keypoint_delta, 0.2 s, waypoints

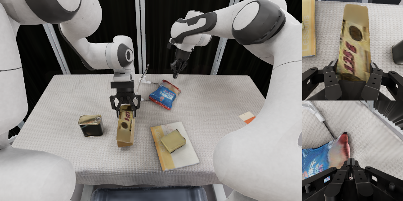R 125 604 844, -23 96 -14, 72 27 64, 1. L -120 611 555, 1 85 -53, -100 0 -1, 55. Camera 669, -1 69 73, 100 2 0

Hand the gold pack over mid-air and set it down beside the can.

R506518502506501501499499496 L498499501526499498475499497
